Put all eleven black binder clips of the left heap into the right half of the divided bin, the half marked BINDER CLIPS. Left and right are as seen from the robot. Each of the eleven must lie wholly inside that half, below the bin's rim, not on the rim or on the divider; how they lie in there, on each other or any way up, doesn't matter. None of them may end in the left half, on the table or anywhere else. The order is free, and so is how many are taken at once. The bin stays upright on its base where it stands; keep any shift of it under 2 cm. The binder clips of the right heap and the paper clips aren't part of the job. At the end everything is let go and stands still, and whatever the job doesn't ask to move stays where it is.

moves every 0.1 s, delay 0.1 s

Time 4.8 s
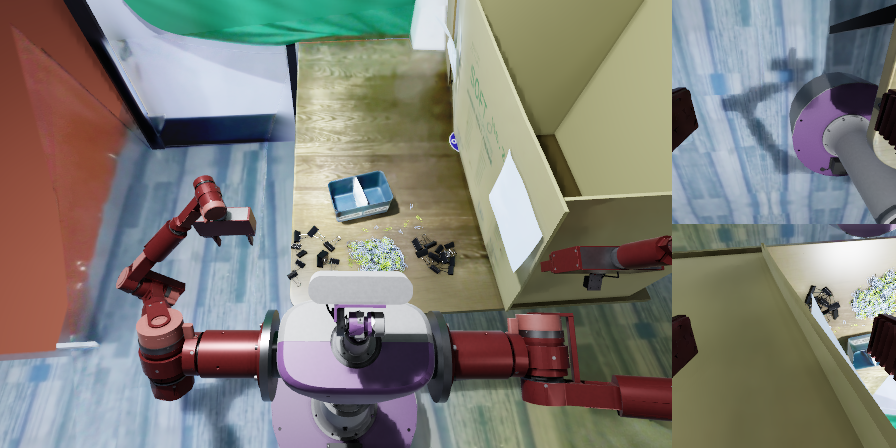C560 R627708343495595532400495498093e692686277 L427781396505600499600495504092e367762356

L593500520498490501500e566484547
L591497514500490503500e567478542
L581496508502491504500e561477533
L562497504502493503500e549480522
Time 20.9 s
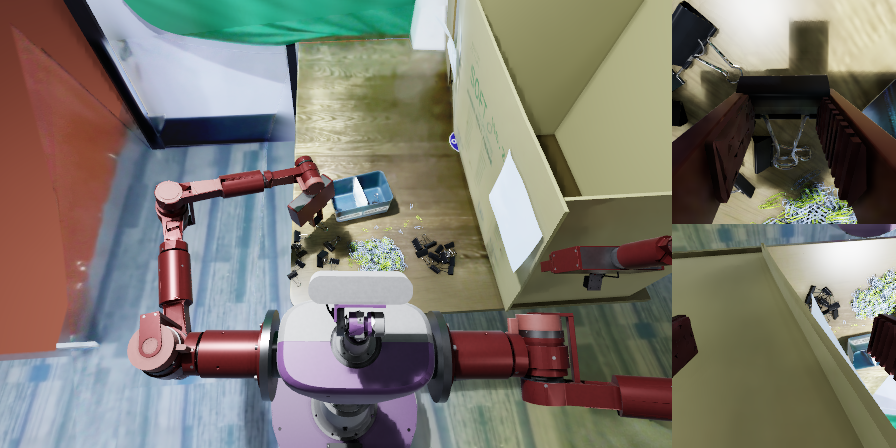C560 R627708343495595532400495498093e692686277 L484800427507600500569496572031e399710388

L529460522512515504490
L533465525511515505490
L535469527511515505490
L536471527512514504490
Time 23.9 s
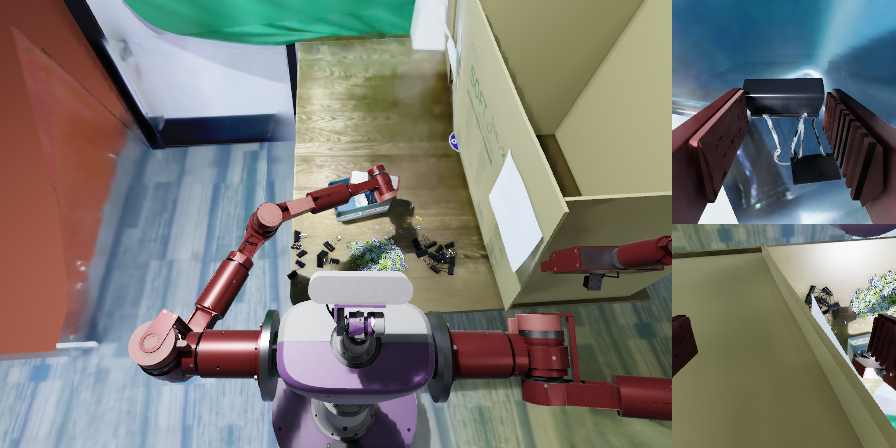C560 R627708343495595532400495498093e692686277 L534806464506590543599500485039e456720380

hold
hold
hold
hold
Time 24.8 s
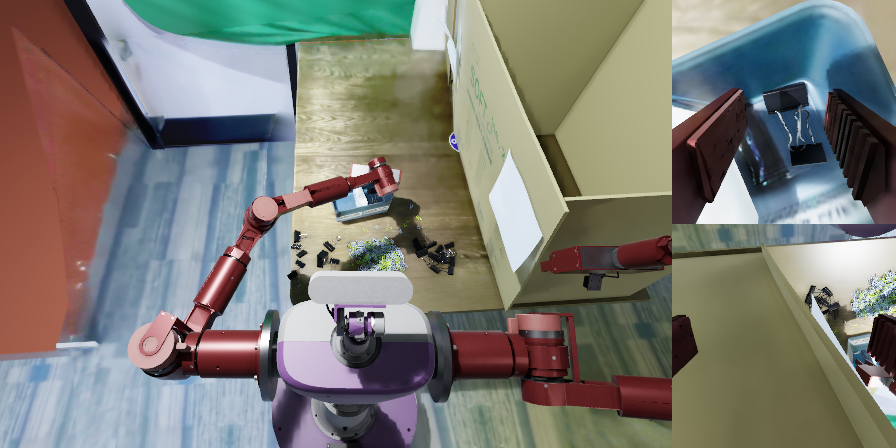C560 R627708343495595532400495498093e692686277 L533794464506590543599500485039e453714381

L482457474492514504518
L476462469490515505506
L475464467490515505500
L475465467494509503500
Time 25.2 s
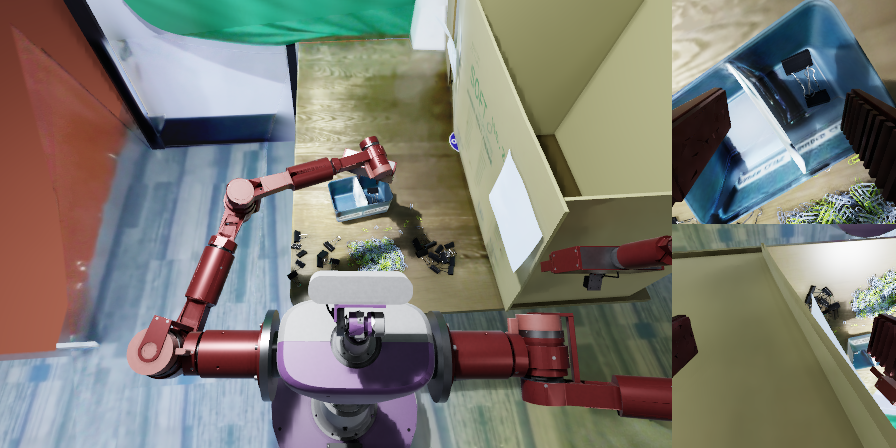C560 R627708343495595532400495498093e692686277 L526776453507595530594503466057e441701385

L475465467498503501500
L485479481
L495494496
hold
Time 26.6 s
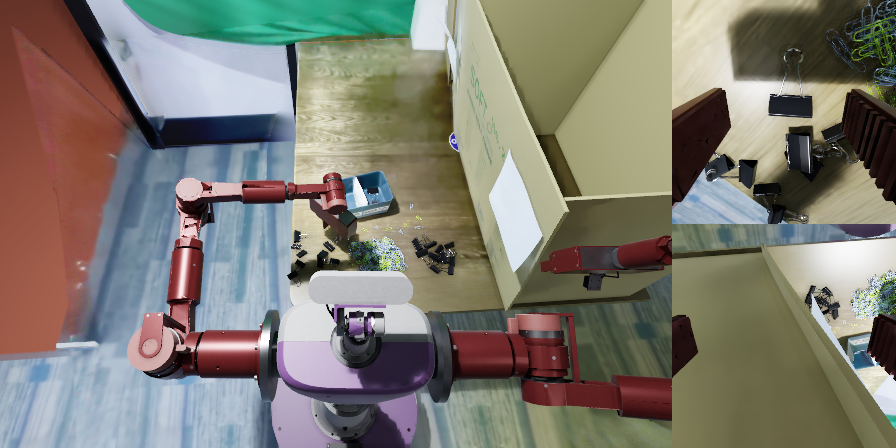C560 R627708343495595532400495498093e692686277 L497800412500600502572501431057e410710389

L498502497
hold
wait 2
L500505500
L499510499
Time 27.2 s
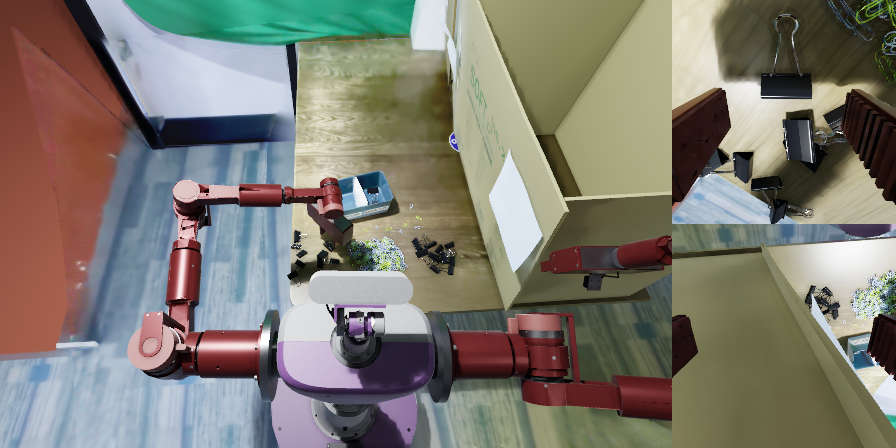C560 R627708343495595532400495498093e692686277 L495802410499600500570500429057e408712389

L499512499
L499512499
L499512499
L499511499
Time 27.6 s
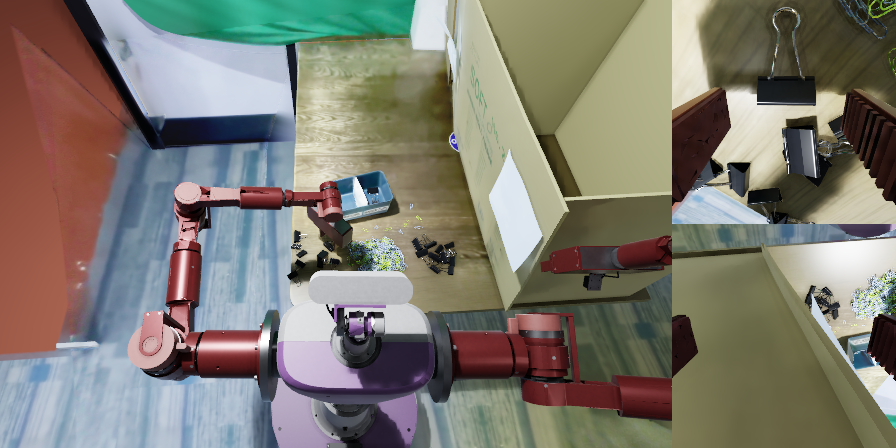C560 R627708343495595532400495498093e692686277 L495806410499600500570500429057e408715389

L500511499
L500512499
L500510500
L500508500
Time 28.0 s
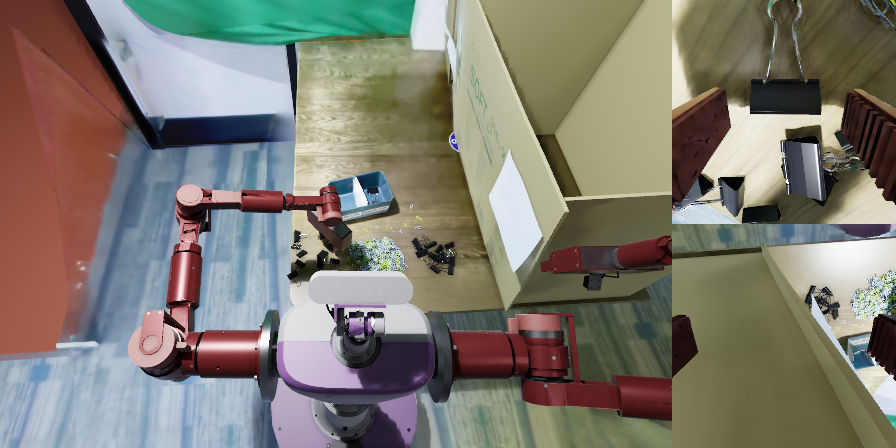C560 R627708343495595532400495498093e692686277 L494811409499600500570500428057e408717389

L500507499
L500506500
L500505500
L500504500
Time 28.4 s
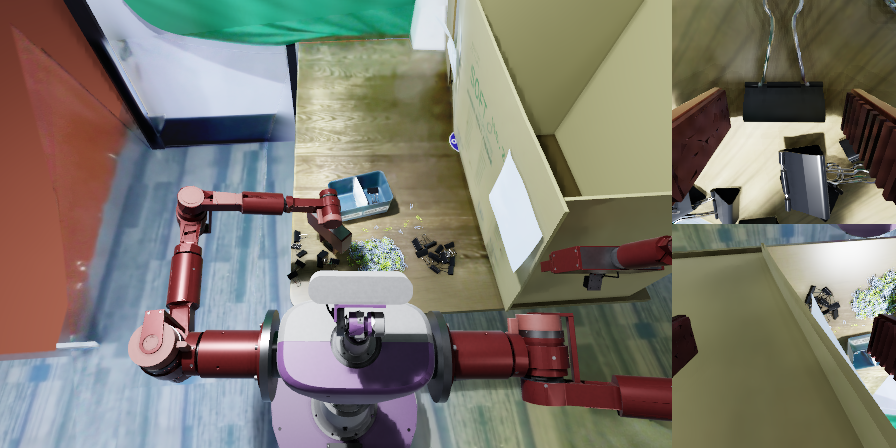C560 R627708343495595532400495498093e692686277 L494814409499600500570500428057e408718389

L500502500500500500460
L500501500500500500460
L500500500500500500481
L500500500500500500487
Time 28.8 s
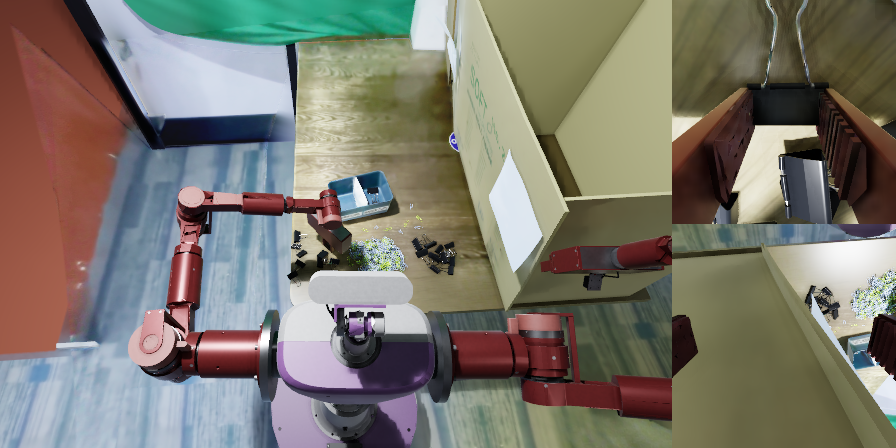C560 R627708343495595532400495498093e692686277 L494815409499600500570500428031e408719389

L500500500500500500487
L500500500500500500487
L500496500
L500492500
L502485502
L503479503
L509472509504493498490
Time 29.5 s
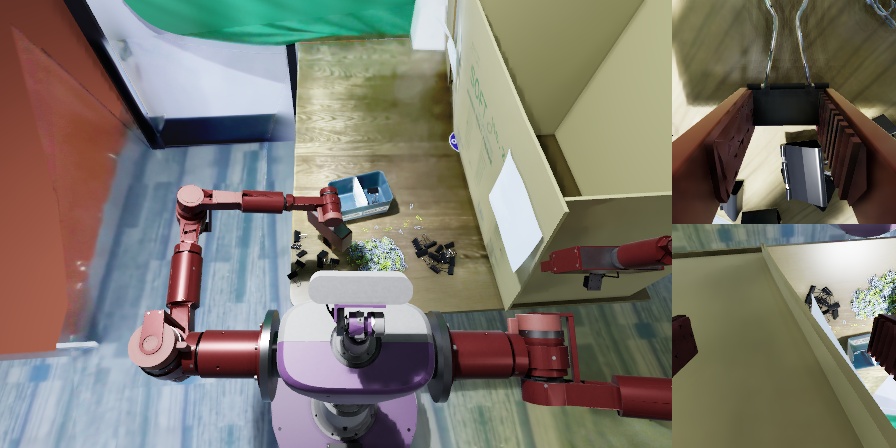C560 R627708343495595532400495498093e692686277 L495810409499600500570500429031e408716389

L514467515507485496490
L517463519507483496490
L519461520507484496490
L523463524508483496490
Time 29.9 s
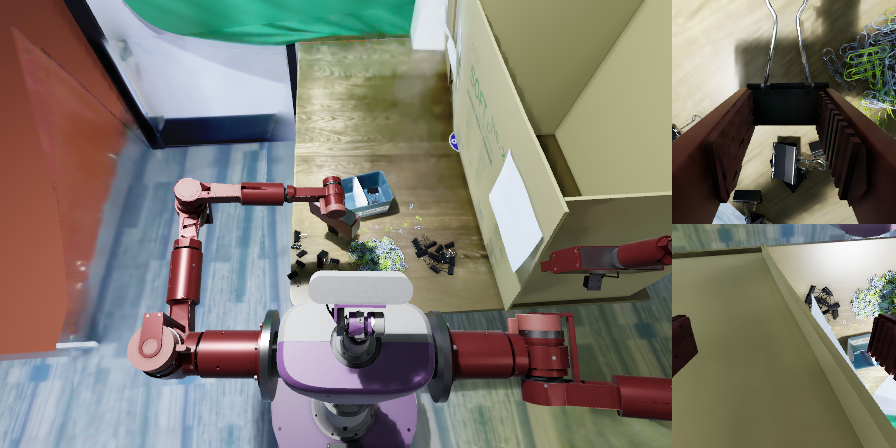C560 R627708343495595532400495498093e692686277 L501796416504600508583502445031e410709389

L526467527508483496490
L528471528508484496490
L529473530508483497490
L530474530507483497490
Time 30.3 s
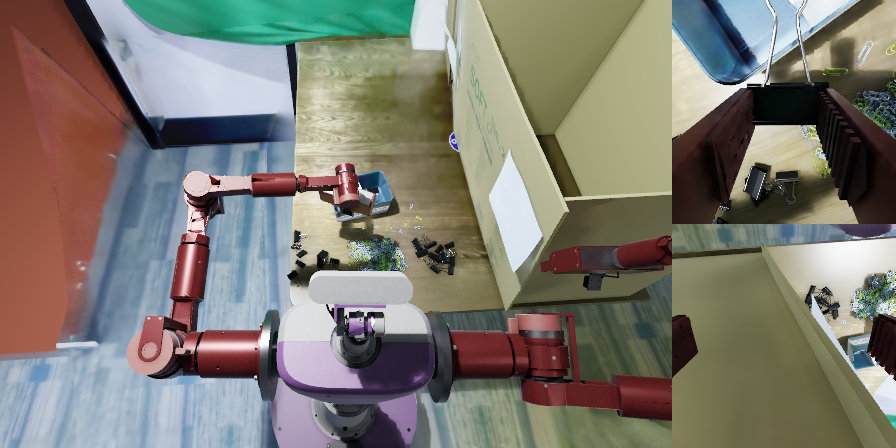C560 R627708343495595532400495498093e692686277 L511783427505598521595502469031e420702389

L530474530507483496490
L529474530508483496490
L530473530508483496490
L530473530507483496490
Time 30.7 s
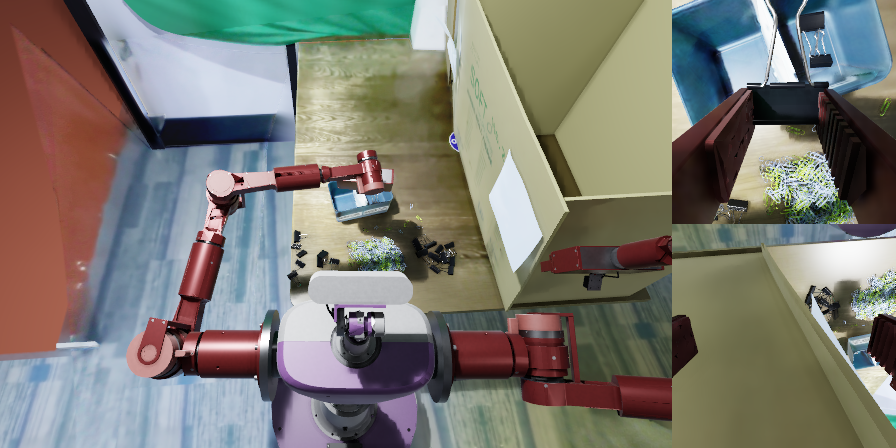C560 R627708343495595532400495498093e692686277 L524772440504594533600498495031e435697386

L530474529507483497490
L517485516505491498490
L506496502
L500500500
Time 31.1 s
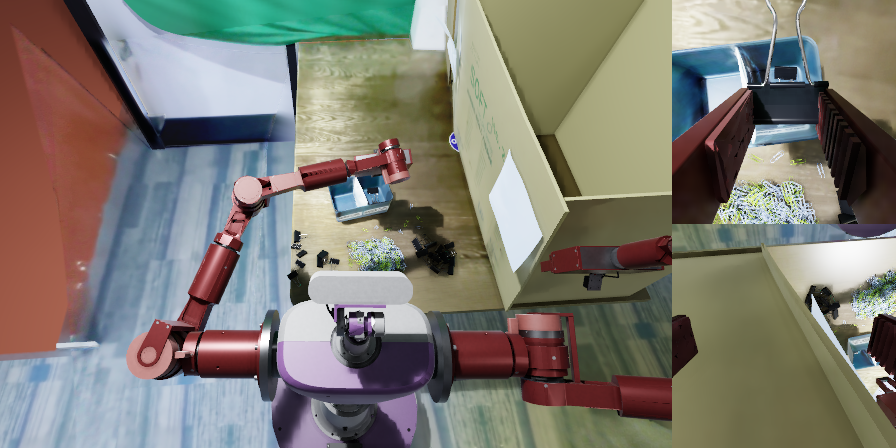C560 R627708343495595532400495498093e692686277 L533764450501591541599493513031e449695382

hold
hold
L501513502499500500490e503508500
L505544507496501499490e509528500
L509576509494502497490e514549499
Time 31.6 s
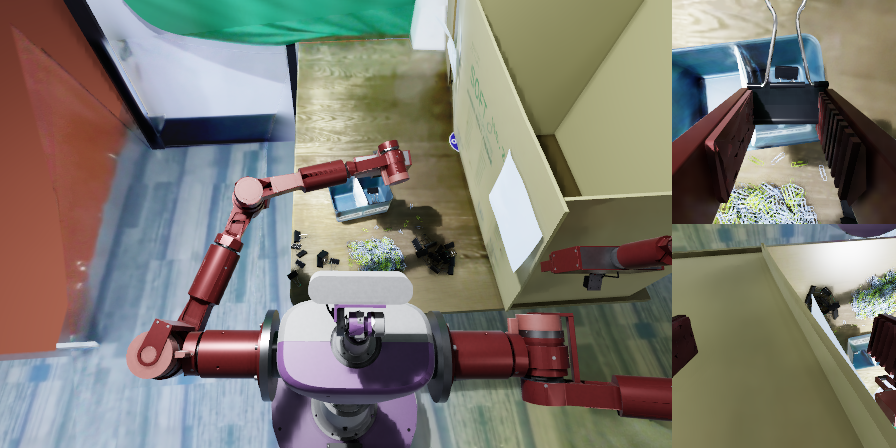C560 R627708343495595532400495498093e692686277 L533768451501592540599493512031e450698382

L509593506493502497490e515559495
L507588500494502498490e516555491
L504559497496501498490e510537493
L501525497e503515497
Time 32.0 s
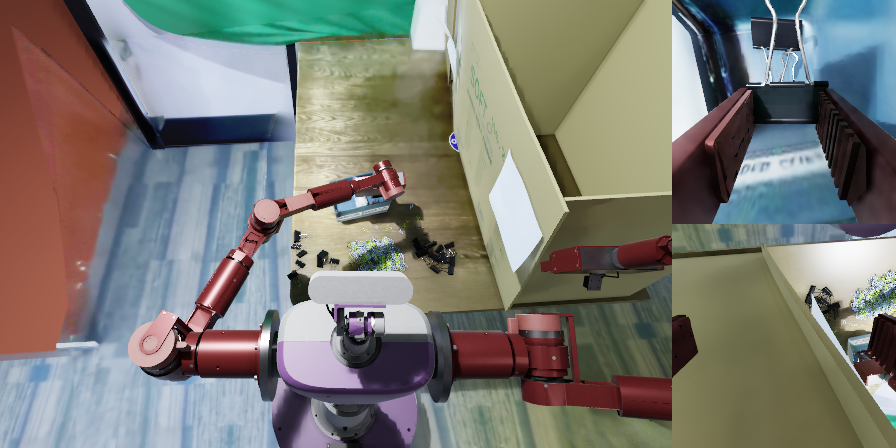C560 R627708343495595532400495498093e692686277 L536802452506595532599491510031e456718380

L500505500
hold
hold
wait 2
L500500500500500500514
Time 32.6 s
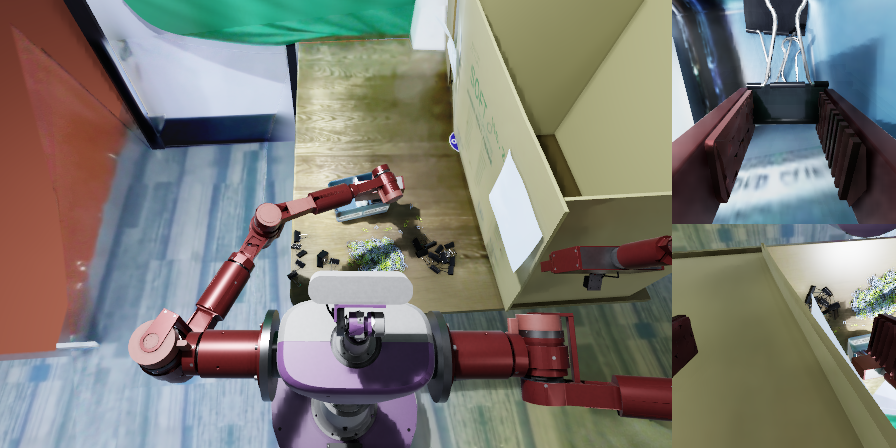C560 R627708343495595532400495498093e692686277 L537806452506595531599490510031e456721379

L500500500500500500508
hold
hold
hold
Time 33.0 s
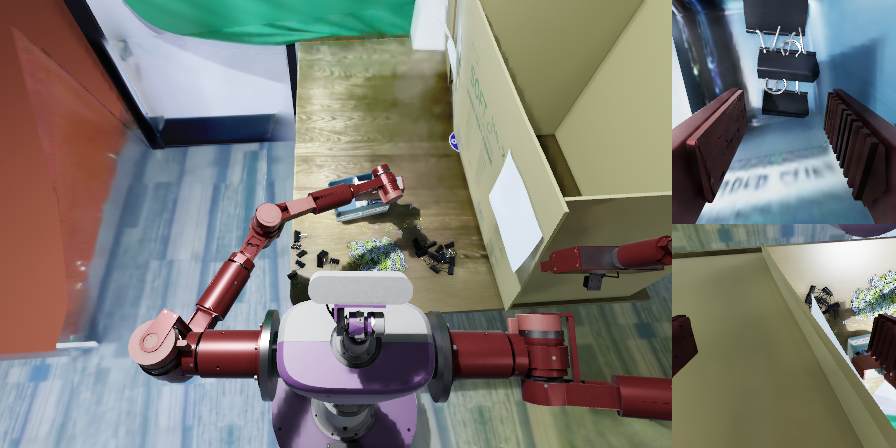C560 R627708343495595532400495498093e692686277 L537806452506595531599490510039e456721379

hold
hold
L500489500
L500478500
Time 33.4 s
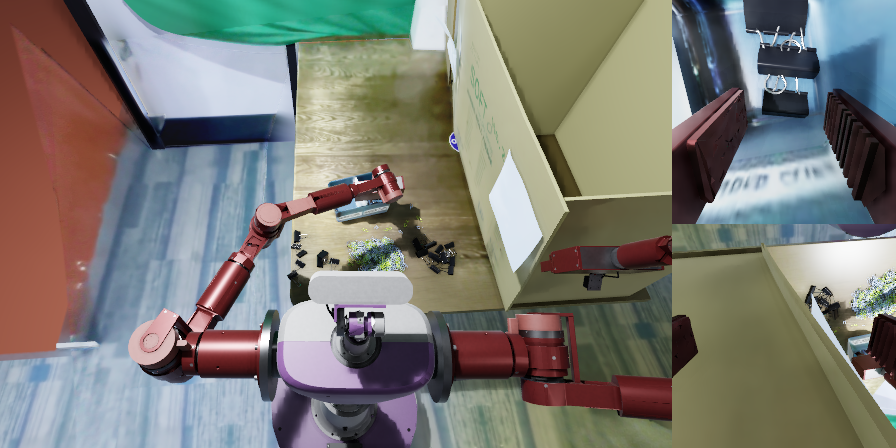C560 R627708343495595532400495498093e692686277 L537805452506595531599490510039e456720380

L499462500
L498451498
L488454487497493502517
L477462476492486503517
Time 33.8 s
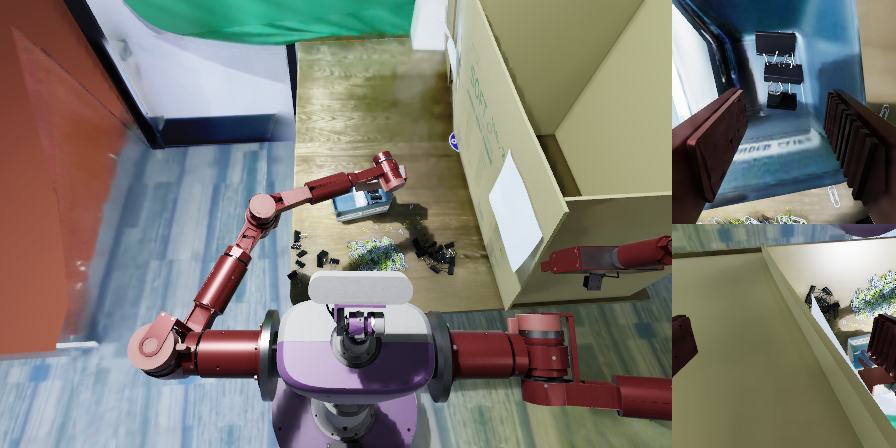C560 R627708343495595532400495498093e692686277 L535789451505595530599491512045e453712381

L472467470491484503505
L470470468491484503500
L482484481495491502500
L495495496
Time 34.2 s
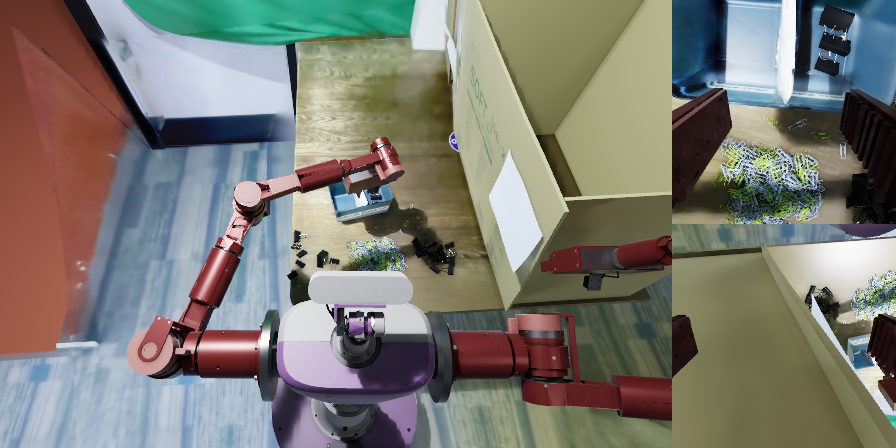C560 R627708343495595532400495498093e692686277 L524776440496598519594498534056e448703383

hold
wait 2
L497502498499499500500e498501501
L491510491497496500500e491504503
L481519482494491500500e482507506
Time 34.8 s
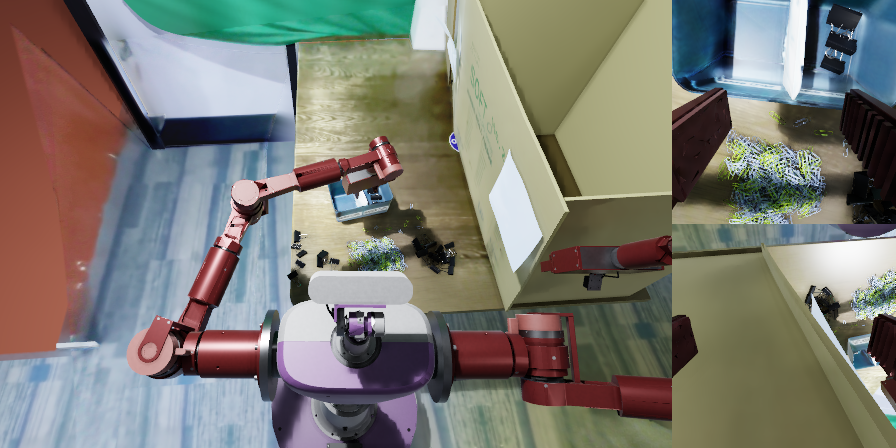C560 R627708343495595532400495498093e692686277 L523777438495598517593498537056e445703384

L472527474492487501500e474510508
L465532467491485502500e468513509
L461534459489484502500e463515509
L458532454489483503500e460515507
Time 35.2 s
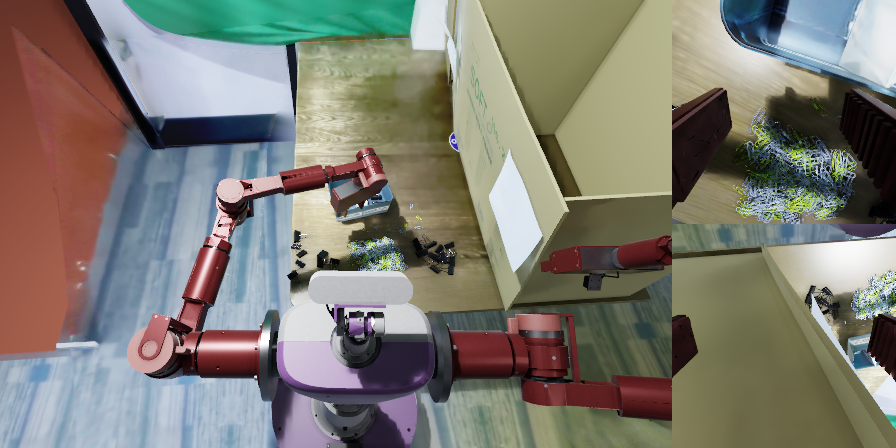C560 R627708343495595532400495498093e692686277 L511788426491600504584505555056e434707387

L457529453490483504500e461516505
L459526454490485505500e464515503
L464520458492487505500e470513501
L472514467494490504500e476510500
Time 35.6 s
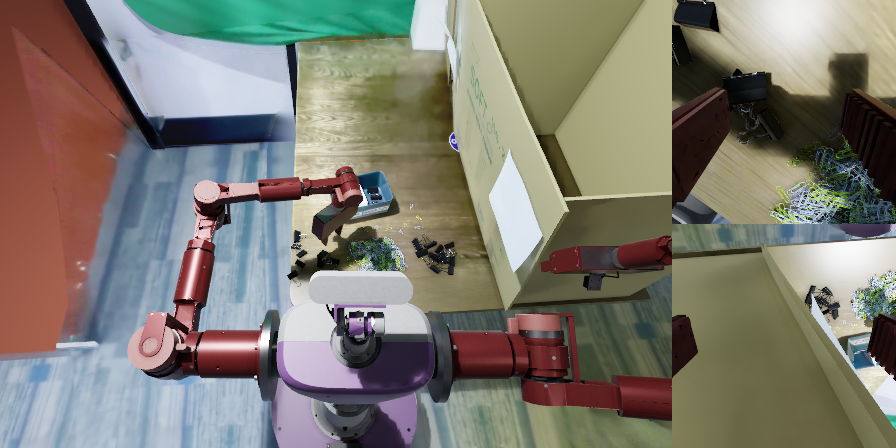C560 R627708343495595532400495498093e692686277 L494800406486598487567519572056e419713389

L484508480496495502500e486506500
L494503493e495502500
L498501499
hold
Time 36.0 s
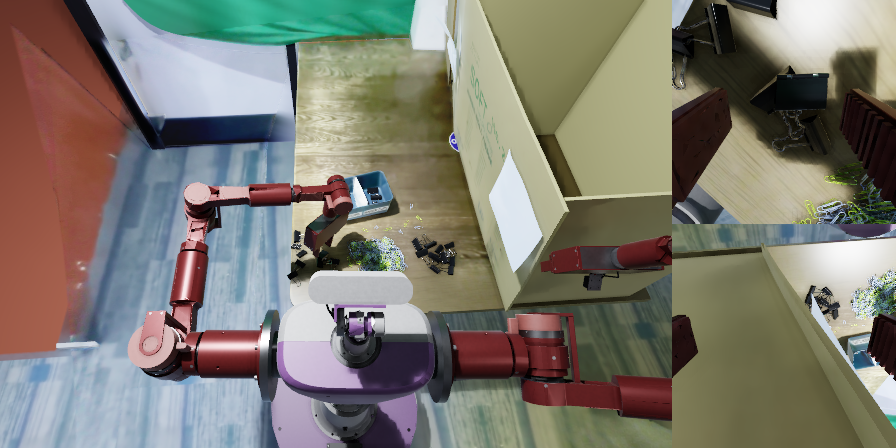C560 R627708343495595532400495498093e692686277 L488803399485597481562524575056e414715389

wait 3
L501505500
L501509500500499500500
L501511500
L501511501500498500500
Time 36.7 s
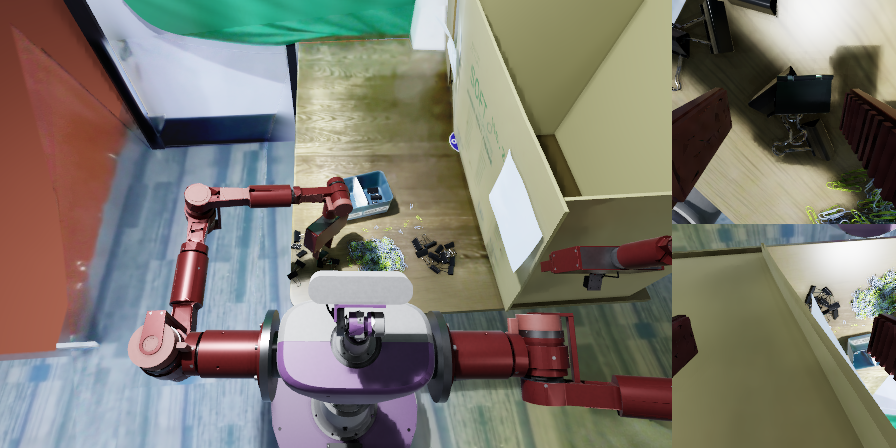C560 R627708343495595532400495498093e692686277 L488805399485597481561525575056e414716389

L501511501
L500511500
L500509500
L500506501
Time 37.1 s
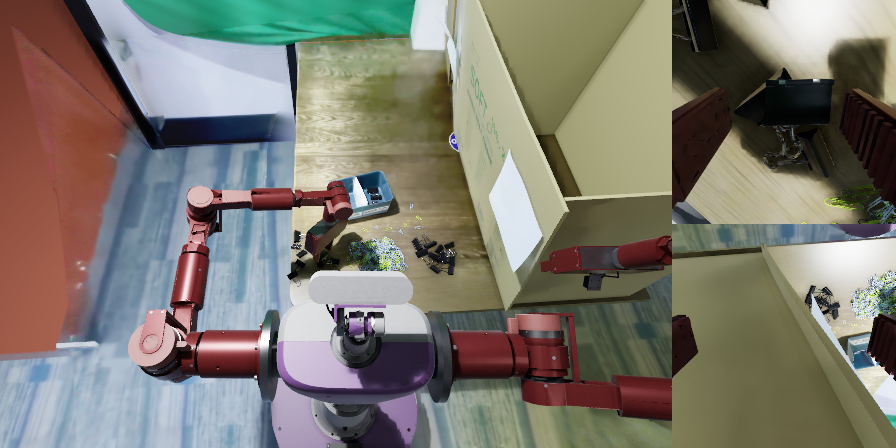C560 R627708343495595532400495498093e692686277 L488810399485597480560525576056e414719389

L500504500
L500503500
L500503500
L500504500
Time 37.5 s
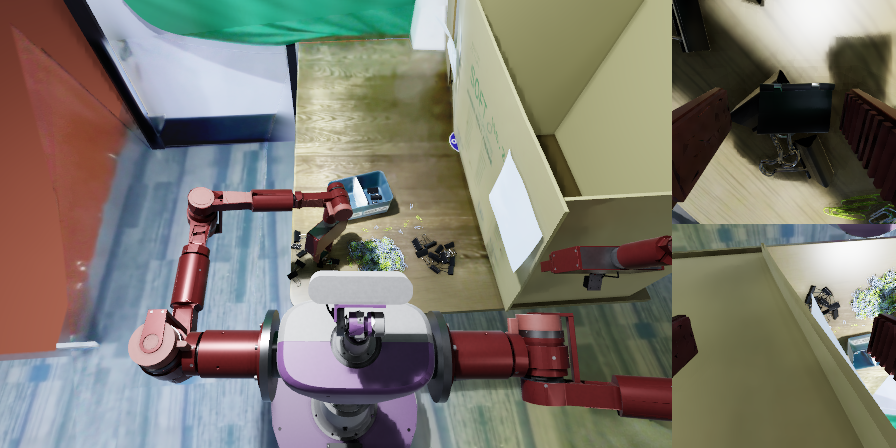C560 R627708343495595532400495498093e692686277 L488811399485597480560525576056e414720389

L500502501500499500461
L500501501500499500461
L500500500500500500477
L500500500500500500477
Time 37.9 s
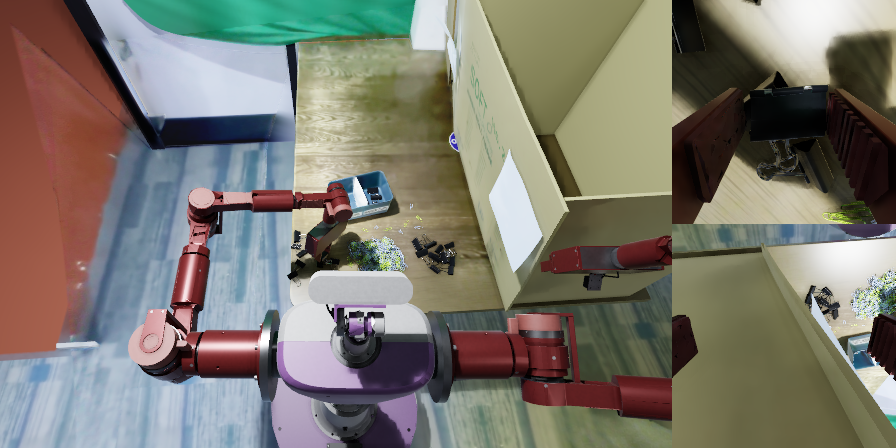C560 R627708343495595532400495498093e692686277 L488812399485597480560525576040e414720389

L500500501500500500477
L500496500
L500492500
L502485503
L505480506
L512478515504507499490
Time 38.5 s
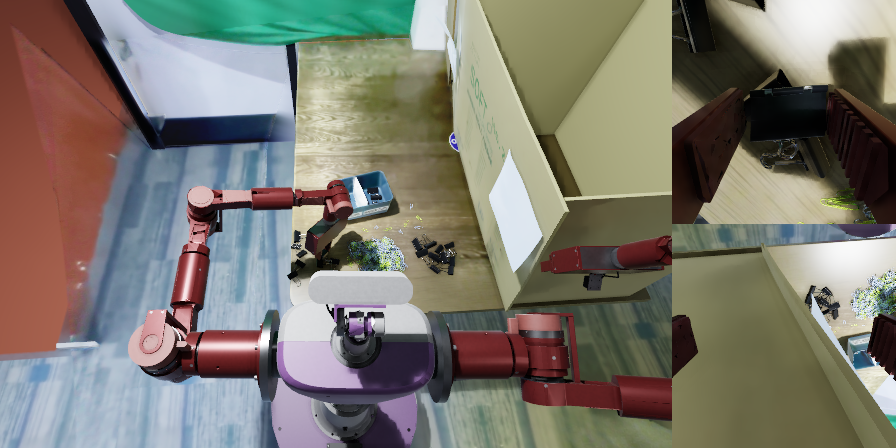C560 R627708343495595532400495498093e692686277 L489808400485597480560525576040e415718389

L518478524509514498490
L525474532510516498490
L529471537510515498490
L530470538510515498490
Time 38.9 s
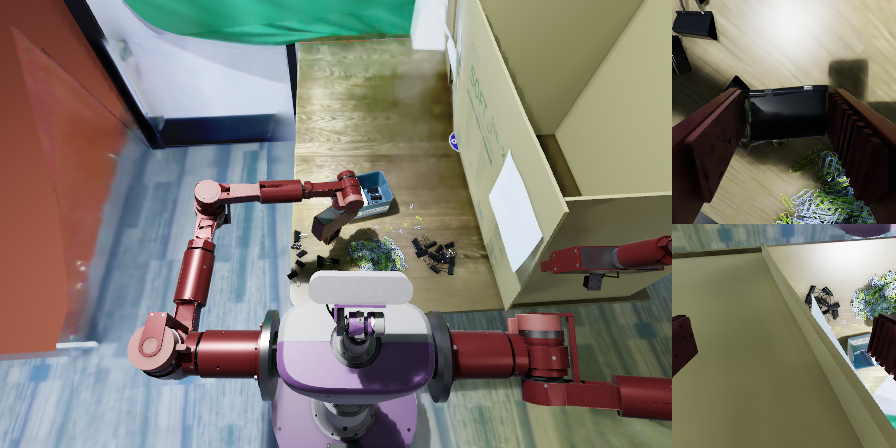C560 R627708343495595532400495498093e692686277 L497798411485599494574515566040e422711389

L530470538510516498490
L531470538510515498490
L531470539510515498490
L530470539510516498490
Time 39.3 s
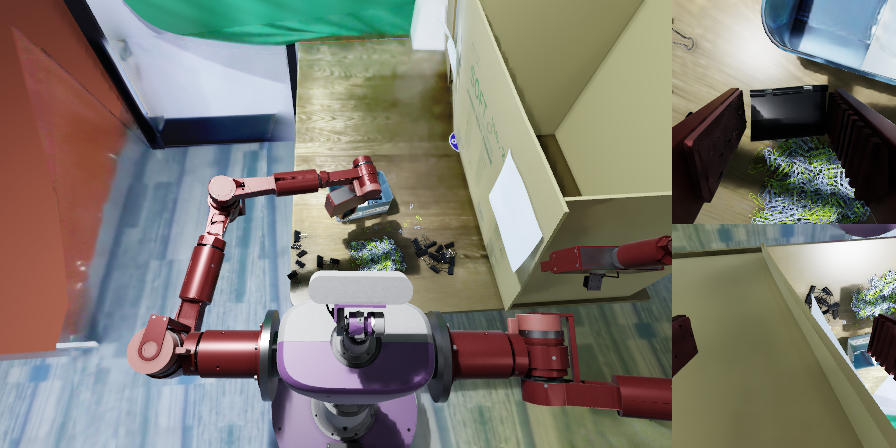C560 R627708343495595532400495498093e692686277 L510785427489599512588504548040e433704388

L530470538510515497490
L530470538510515497490
L530470538510516498490
L531470538510515498490
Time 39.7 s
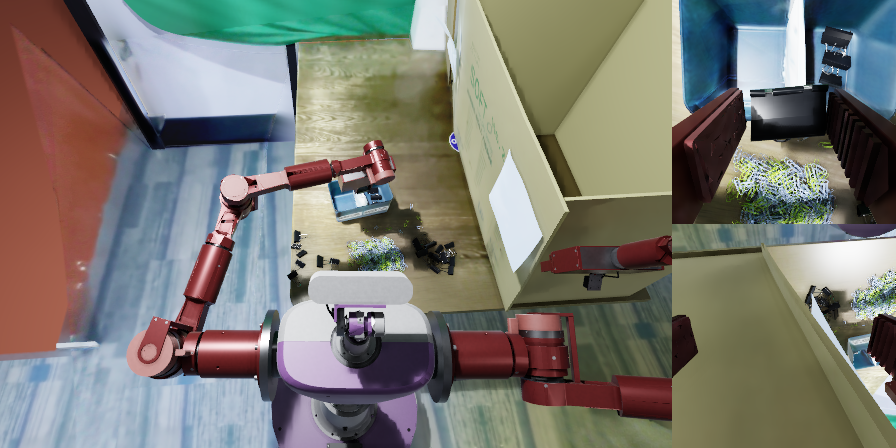C560 R627708343495595532400495498093e692686277 L522773444498596528597495525040e441699385

L531471537510515498490
L518483521506508499490
L505495505
hold
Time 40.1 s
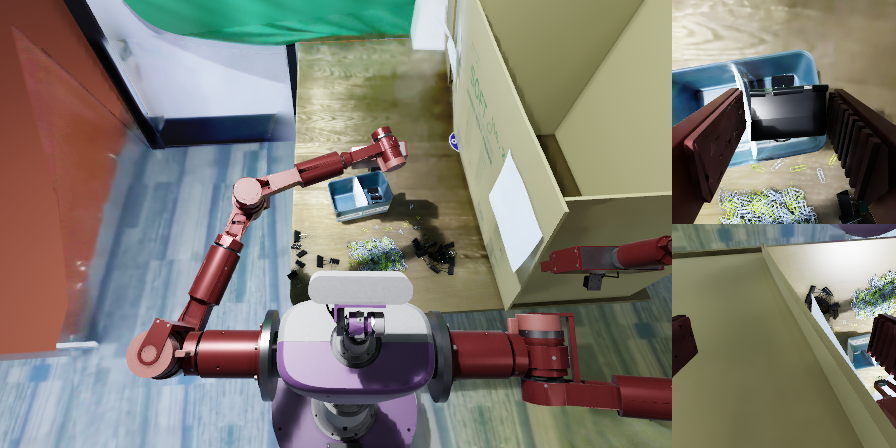C560 R627708343495595532400495498093e692686277 L532763455505592538599491508040e449698382

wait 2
L502526506e503516501
L506584514e514550498
L509625511e523574491
L507605500e519562488
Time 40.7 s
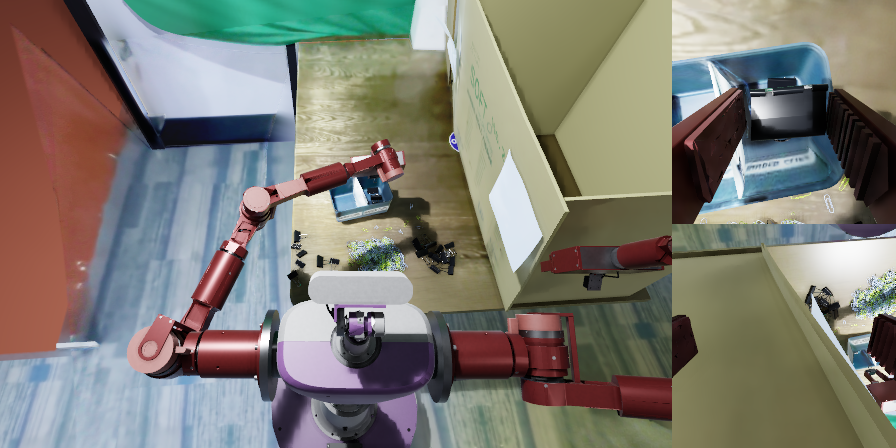C560 R627708343495595532400495498093e692686277 L534786460505592539599491509040e452708382

L503548496e508528494
L501510499
hold
hold
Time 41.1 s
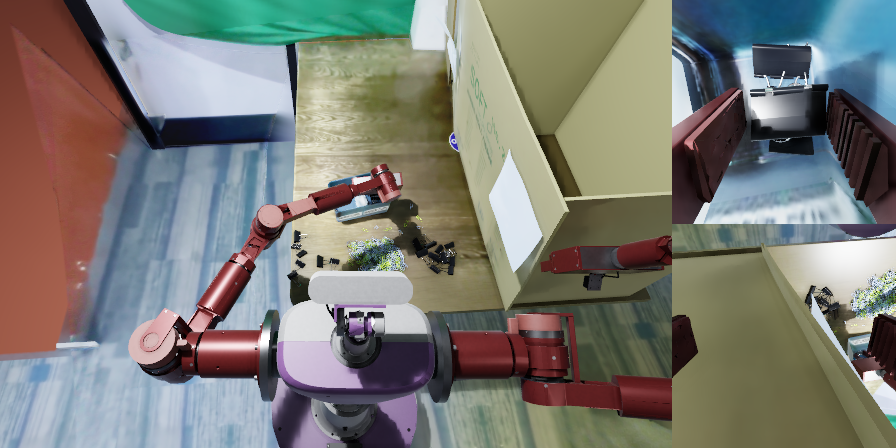C560 R627708343495595532400495498093e692686277 L535805459505593538599491509040e457722379

hold
hold
L500499500500501500514
L500500500500500499508
hold
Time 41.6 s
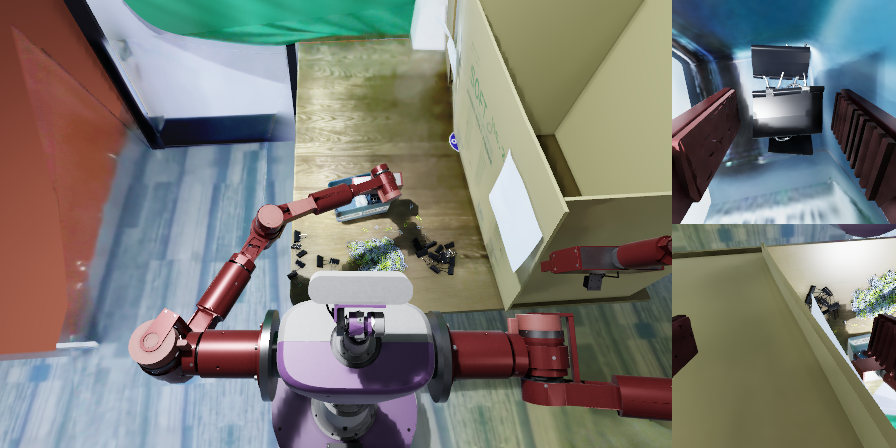C560 R627708343495595532400495498093e692686277 L535805459505592538599491509049e457722379

hold
hold
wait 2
L500489500
L500478500
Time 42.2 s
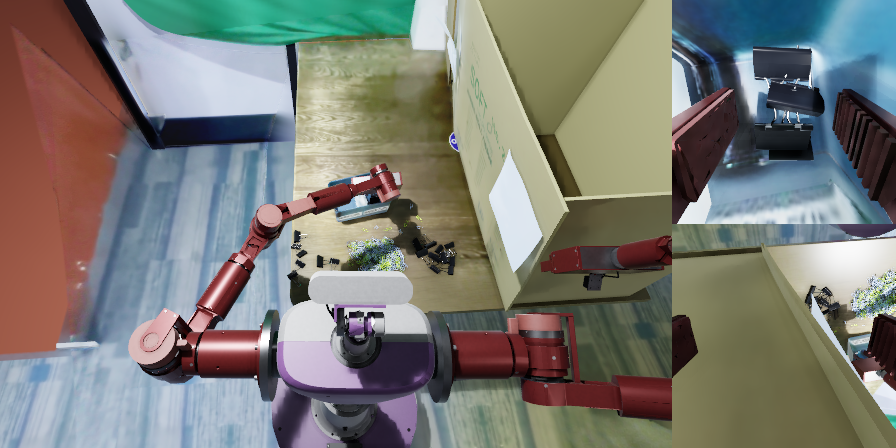C560 R627708343495595532400495498093e692686277 L535804459506592538599490509049e456721379

L500465501
L499458500
L492460491499492500509
L486466481497484499509
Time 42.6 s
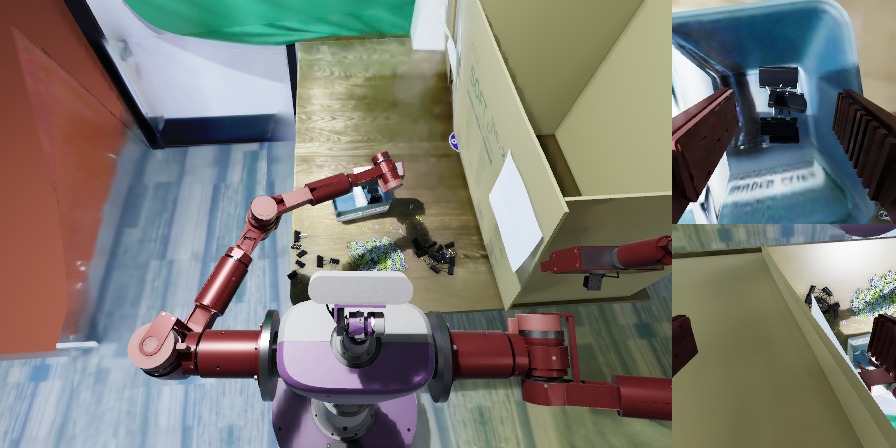C560 R627708343495595532400495498093e692686277 L534790458505593538599490512051e454714381

L491481488498490499500
L497494498
hold
hold
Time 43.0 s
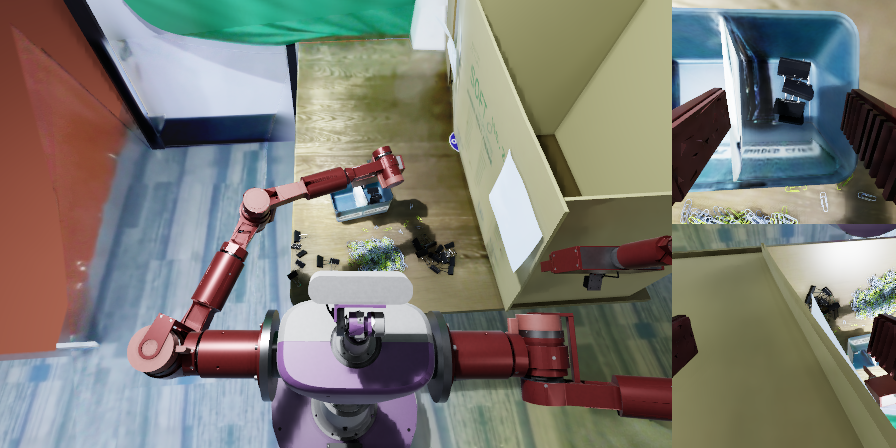C560 R627708343495595532400495498093e692686277 L531783454501593536597490524057e451708382

hold
L501500498e499498500
L505499494500499499500e499494500
L510498488500497497500e499489500
L513499481499496495500e498484500
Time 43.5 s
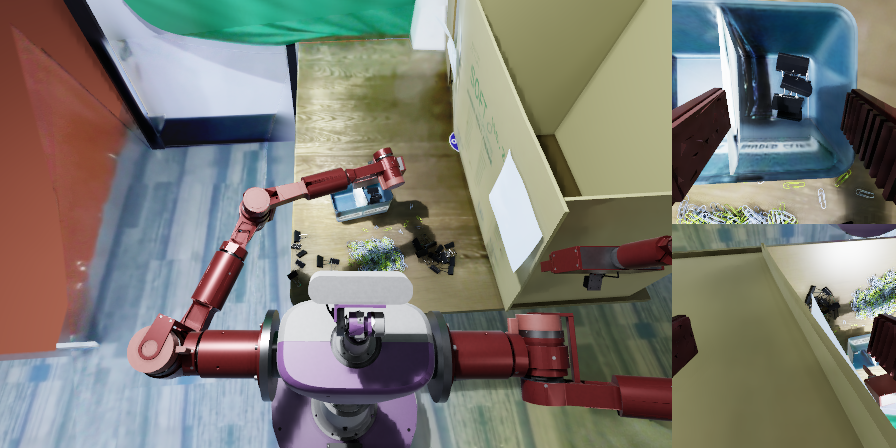C560 R627708343495595532400495498093e692686277 L533783452502593536596488525057e451706382

L513501474498495495500e497479500
L510503469497493495500e498475498
L505507465495490495500e498472497
L498512462494487496500e498470496
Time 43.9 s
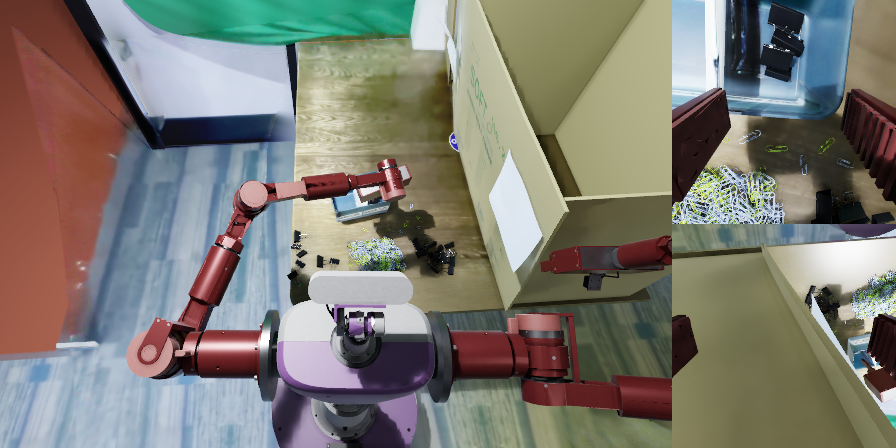C560 R627708343495595532400495498093e692686277 L538784440506594532592482535057e450697382

L489517459493485497500e498468494
L478520458492482498500e497466493
L468521459492478500500e497466492
L460521461492476501500e497467490
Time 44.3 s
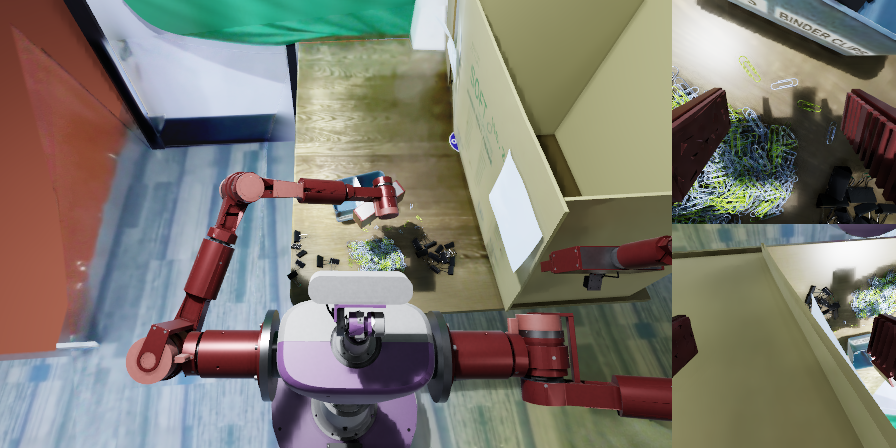C560 R627708343495595532400495498093e692686277 L531792422503597523578484560057e449684379

L454521463492474501500e496467489
L449518467493472502500e496468488
L447515469494472503500e497470488
L448511472496472503500e497473488
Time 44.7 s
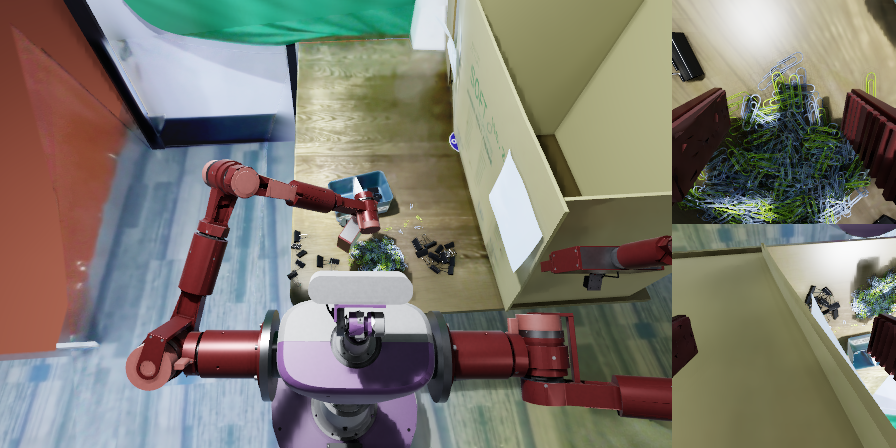C560 R627708343495595532400495498093e692686277 L511801407494599510548494587057e448671375

L451508476497474503500e497476488
L457505480497477503500e498480490
L465503484498480503500e498485491
L475501488499485502500e499489493
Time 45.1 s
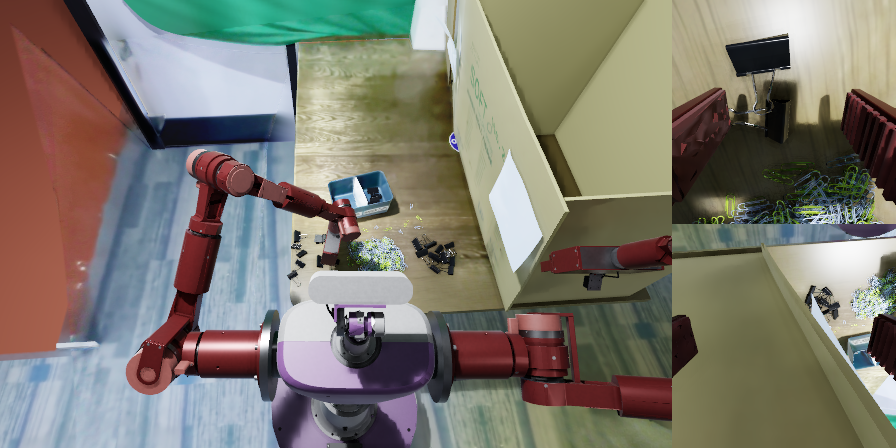C560 R627708343495595532400495498093e692686277 L492805397487599502513500599057e447662371

L486500493500491501500e499493496
L495500498500497500500e499497499
hold
hold
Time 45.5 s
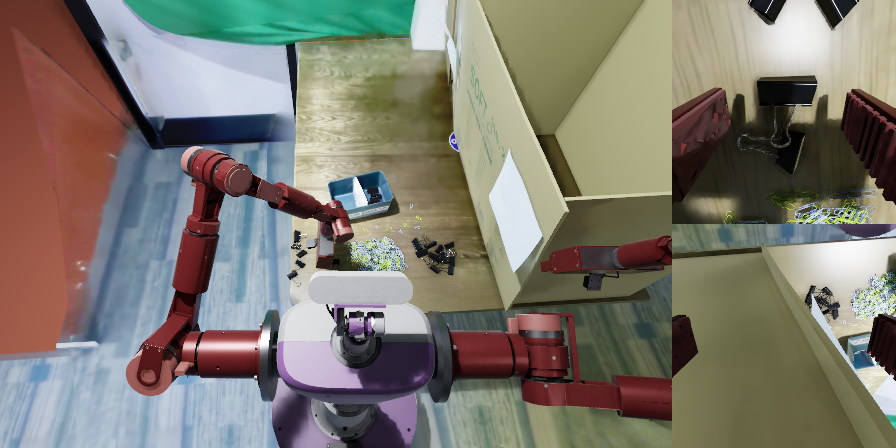C560 R627708343495595532400495498093e692686277 L487805394486599500502500600057e446659369

hold
hold
L499506500
L498512500
L499509499e514501494
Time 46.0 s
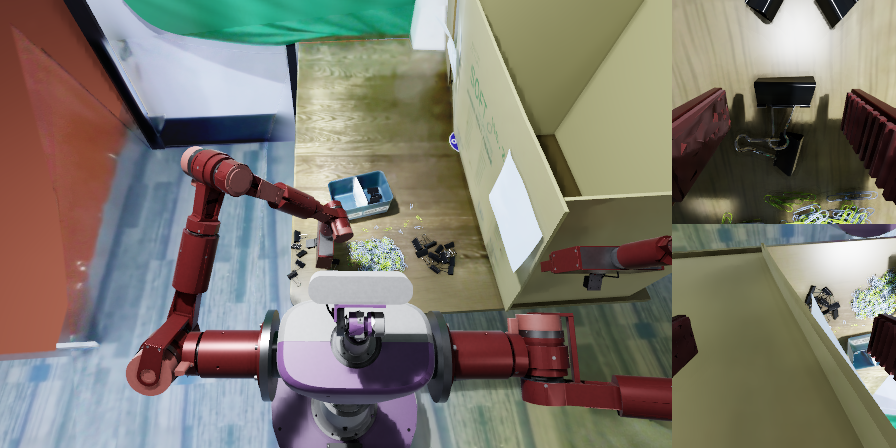C560 R627708343495595532400495498093e692686277 L487806395486599500501500600057e447660369

L500509500e517500492
L500511501
L499508500
L500506500
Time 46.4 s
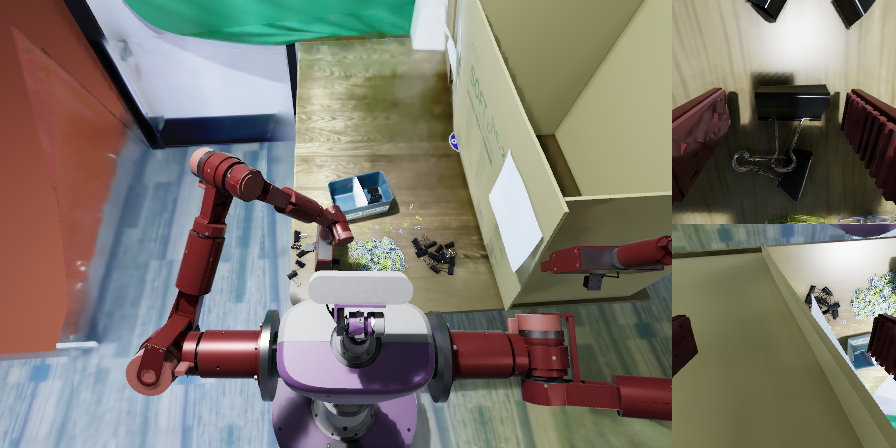C560 R627708343495595532400495498093e692686277 L486811394486599499502501600057e452661368

L500506500
L500506500e508503498
L500506501e508502497
L500505501
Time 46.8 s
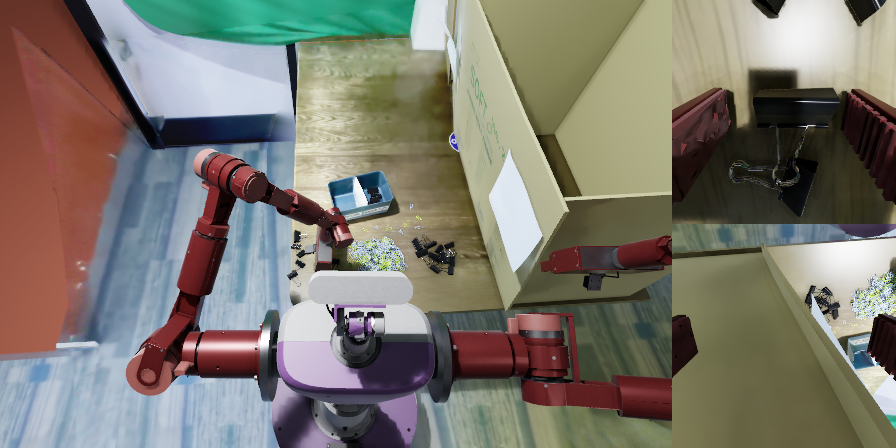C560 R627708343495595532400495498093e692686277 L486813393486599499502501600057e454663368

L501504500
L501502500500500500460
L500501500500500500460
L500500500500500500478
